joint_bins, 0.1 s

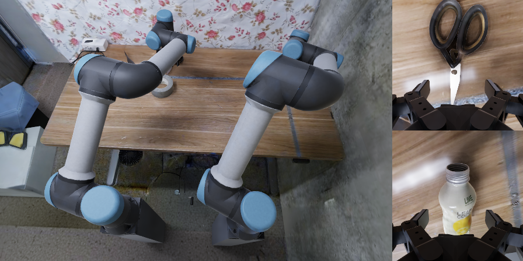R joints -208 -50 74 -90 -91 -2, 608 -425 82, -37 17 -91, -43 -90 0, 85. L joints -197 -33 50 -107 -90 -6, 832 129 49, -1 0 -100, -20 -98 0, 84. Camera -124 -50 947, 49 1 -87, 4 -100 1

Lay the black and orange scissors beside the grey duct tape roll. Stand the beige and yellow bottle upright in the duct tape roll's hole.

128 128 133 123 128 129 255 128 129 129 127 128 129 135
